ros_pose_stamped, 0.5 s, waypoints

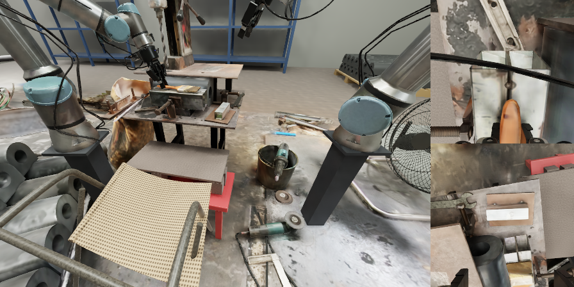R 210 -106 341, 16 39 -91, -93 38 0, 87. L 290 252 140, -7 -33 -94, 98 -22 0, 24. Camera -560 -1 379, 82 0 -57, 0 -100 0
right_pose: {position: {x: 0.2102, y: -0.1060, z: 0.3405}, orientation: {x: -0.543, y: 0.811, z: 0.122, w: 0.179}}
right_gripper: {position: 0.0872}
left_pose: {position: {x: 0.2904, y: 0.2518, z: 0.1397}, orientation: {x: 0.770, y: 0.614, z: -0.134, w: 0.110}}
left_gripper: {position: 0.0240}

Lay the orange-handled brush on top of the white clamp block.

right_pose: {position: {x: 0.2102, y: -0.1059, z: 0.3405}, orientation: {x: -0.543, y: 0.811, z: 0.122, w: 0.179}}
right_gripper: {position: 0.0876}
left_pose: {position: {x: 0.2906, y: 0.2533, z: 0.1362}, orientation: {x: 0.770, y: 0.614, z: -0.134, w: 0.108}}
left_gripper: {position: 0.0000}
